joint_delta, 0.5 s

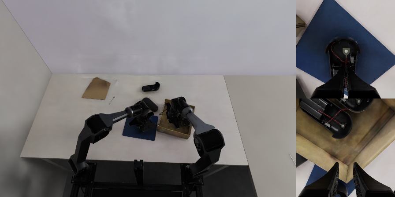R joints 20 94 -62 2 59 90, 286 -183 119, 8 5 -100, -94 -32 -9, 23. L joints -49 118 -89 4 65 97, 277 -4 68, 4 4 -100, -52 86 2, 1. Camera -166 -36 1053, 54 -1 -84, 2 -100 2

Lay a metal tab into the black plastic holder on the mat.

R500500500500500500501 L498531509504461506499
